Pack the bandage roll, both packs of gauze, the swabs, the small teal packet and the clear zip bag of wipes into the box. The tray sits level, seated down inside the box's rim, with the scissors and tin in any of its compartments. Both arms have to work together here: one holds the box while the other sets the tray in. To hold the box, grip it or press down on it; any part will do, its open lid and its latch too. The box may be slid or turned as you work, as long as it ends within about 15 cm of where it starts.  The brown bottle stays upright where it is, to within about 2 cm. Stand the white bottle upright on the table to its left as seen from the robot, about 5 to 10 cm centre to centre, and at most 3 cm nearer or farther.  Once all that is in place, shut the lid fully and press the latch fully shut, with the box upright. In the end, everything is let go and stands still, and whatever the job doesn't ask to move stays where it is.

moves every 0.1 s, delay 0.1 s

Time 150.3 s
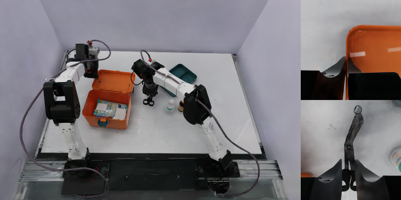C558 R504721396512592538596499473016 L427712419510580559599494491002

R500497499
R500497500
R499497501
R499497501
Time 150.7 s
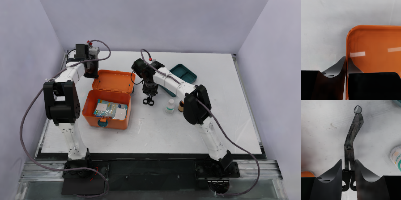C558 R504720395512592538596499472016 L427712419510580559599494491002

R499498501
hold
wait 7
R506496522507510508490
R513493543513521515490
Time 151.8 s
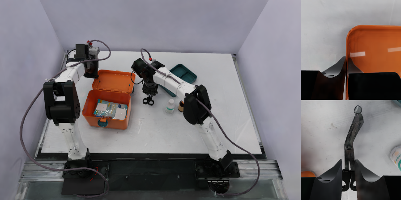C558 R504720396511592539596500472016 L427712419510580559599494491002

R529491558515530518490
R542489568516535519490
R550491567515535517490
R550495561513532515490
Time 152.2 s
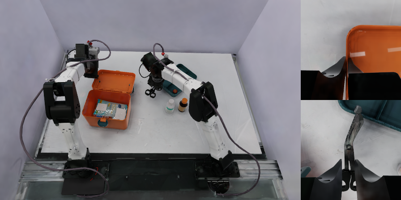C558 R512718410510588546585517449016 L427712419510580559599494491002

R544500551509523510490
R540503544505515506490
R535508539502507502490
R530512539
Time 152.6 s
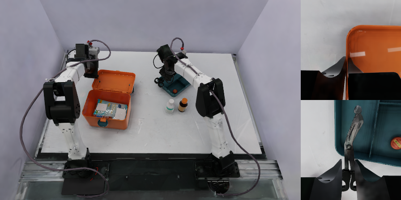C558 R528715426513584552567531432016 L427712419510580559599494491002

R525520533
R521525527497500499490
R514524515496499498490
R508520506496498498490
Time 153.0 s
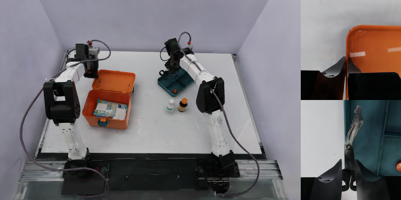C558 R534716437513583554563535431016 L427712419510580559599494491002

R504517500495498498490
R503516500496498498490
R503516500496498498490
R504518500496498498490
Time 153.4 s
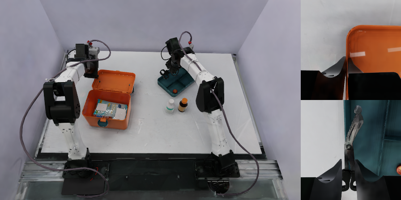C558 R534716437513583554564534431016 L427712419510580559599494491002

R503517500496498498490
R503511500497499499490
R503504501
R503497501
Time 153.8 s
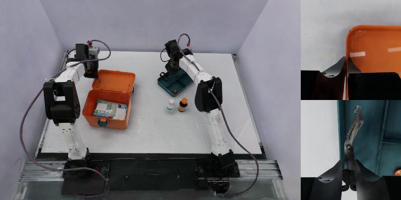C558 R534721436514585550566530431016 L427712419510580559599494491002

R501495502
R500496501
R499496500
R499498500
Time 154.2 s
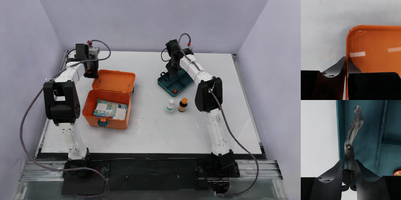C558 R535721437514585550565530431016 L427712419510580559599494491002

R499498500
R499498500
R499498500
R499498500
R499498500
R499498500
R499498500
R500498500
R499498500
R499498500
hold
R503499502
R507499504501499500490
R509503504
R511507505501500499490
R510513504
R506514504500500500490
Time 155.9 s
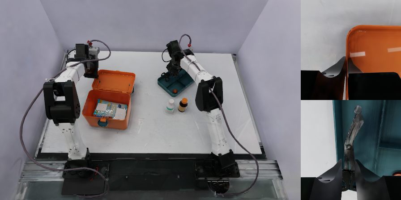C558 R537723437514586550565530430016 L427712419510580559599494491002

R504516503
R503518503499499499490
R504521501
R504520501498499499490
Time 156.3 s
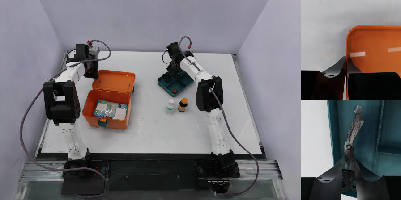C558 R537726437514585550565530430016 L427712419510580559599494491002

R504520500497499499490
R505518499497499499490
R505517499497499499490
R505517499497499498490
R505517499497499498518
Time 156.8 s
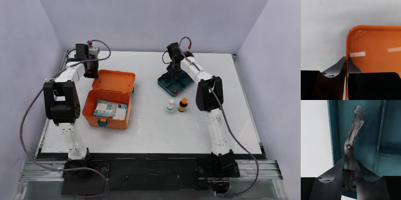C558 R537726438514585550565530431016 L427712419510580559599494491002

R504517499497499498518
R504517499497499499516
R504516498497500499500
R502512498
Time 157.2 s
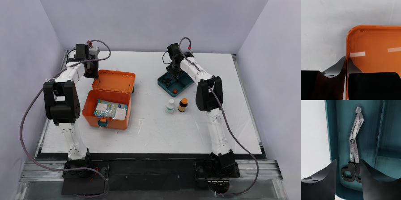C558 R538729438514586549566529431033 L427712419510580559599494491002

R500506498
hold
R506490496501502493500
R513482492502505486500
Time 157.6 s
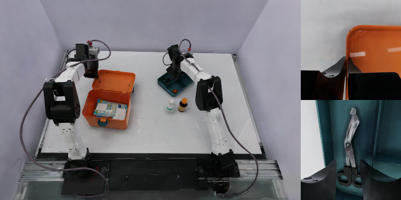C558 R538731437515587548566528430033 L427712419510580559599494491002

R517472488504507478489
R519463484505507472489
R515461479505506467491
R514459477506505464500
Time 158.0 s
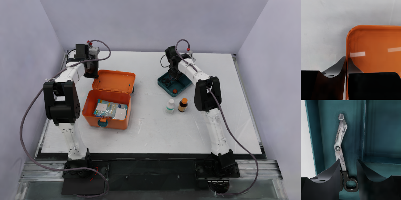C558 R542731435531582547568516428022 L427712419510580559599494491002

R507463480506504471500
R502470485505502478500
R503474491504503487500
R505476497505503492500
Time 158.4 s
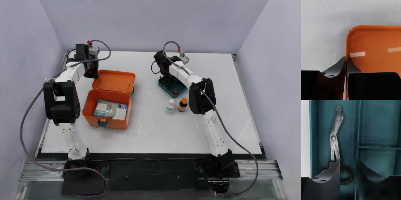C558 R540727428549572550571500430022 L427712419510580559599494491002

R507480500505504495500
R508484500504504496500
R507485500504504496500
R506485500503504497500
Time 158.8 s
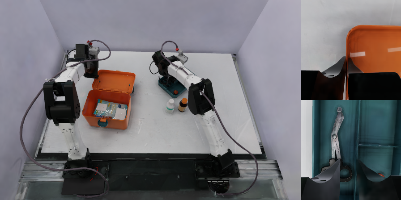C558 R540725428551570550571499430022 L427712419510580559599494491002

R505486500503503497500
R502488501503502499500
R501496499
R500498499
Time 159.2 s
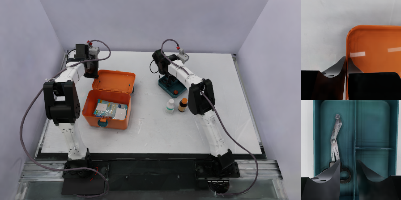C558 R542722428554567551569499428022 L427712419510580559599494491002

hold
hold
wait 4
R499501499502500501500
R498502497503501502500
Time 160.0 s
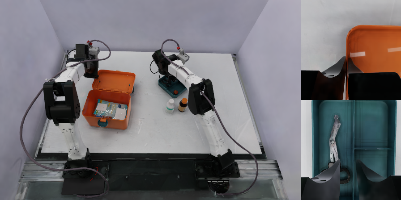C558 R542722428555567551569499427022 L427712419510580559599494491002

R499507497503501502500
R499507500504501502500
R497507503504500502500
R497509503504500502500
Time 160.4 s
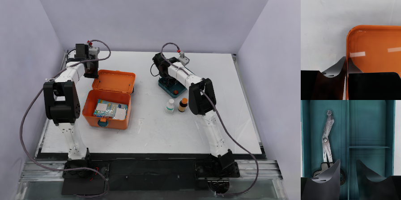C558 R543726426555567549568497427022 L427712419510580559599494491002

R497509504504500502500
R497511503503500502500
R497508503503500502500
R498507502
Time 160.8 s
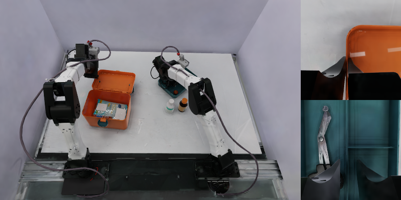C558 R543731426555567549568498427022 L427712419510580559599494491002

R498505501502500501500
R498502501
R497497503
R497497503
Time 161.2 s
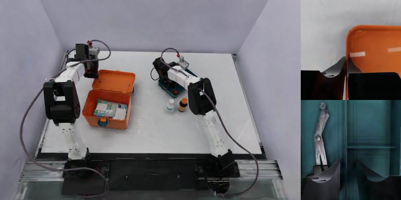C558 R544733425555567549568497427022 L427712419510580559599494491002

R498497503502500501478
R498497503502500501478
R498497502502500501487
R498498501
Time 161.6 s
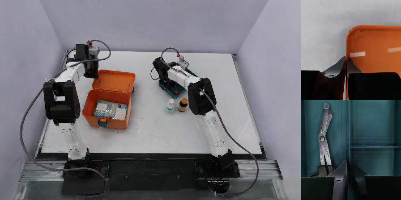C558 R544733426555567550568498427002 L427712419510580559599494491002

R499498501
R499498500
R501492496498500499499
R504486491496500498499
R505470487495500497499
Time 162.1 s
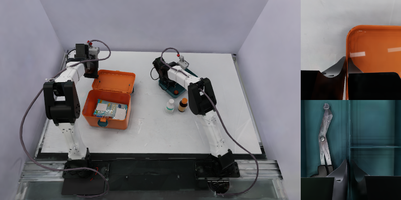C558 R543733426555567550568499427002 L427712419510580559599494491002

R506455485495500497499
R505440486497500498499
R504429489
R500432496504500502499
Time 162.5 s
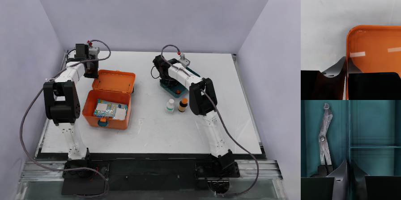C558 R545725422557568546568493427002 L427712419510580559599494491002

R497440502506500503499
R498462501504500502499
R499479500
R501491497
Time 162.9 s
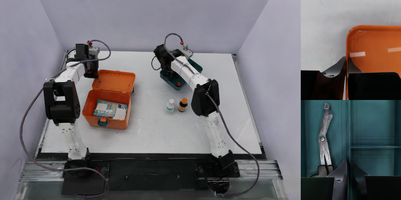C558 R544709424554567551568500427002 L427712419510580559599494491002

R501493497
R501493499
R500492500
R500493501
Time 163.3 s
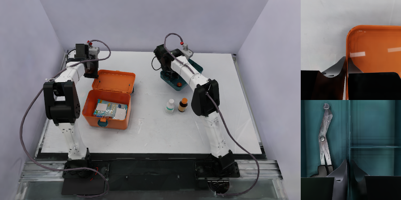C558 R544709423555567550568498427002 L427712419510580559599494491002

R500493501
R500497501
hold
hold
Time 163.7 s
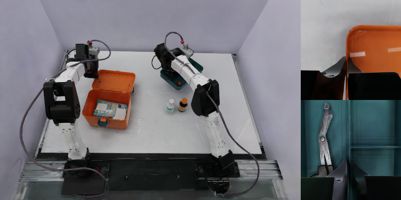C558 R544707423555567550568499427002 L427712419510580559599494491002

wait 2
R480490499502490501499
R461480497504479502499
R442469489505466503499
R430462482506457503499
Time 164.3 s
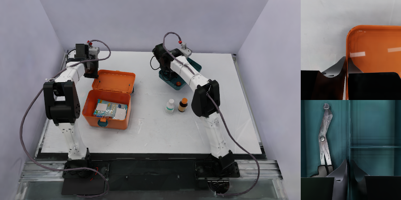C558 R538704420549566557577499436002 L427712419510580559599494491002

R426459478507448504499
R426462478507443503499
R426470475506436503499
R422474472506430503499
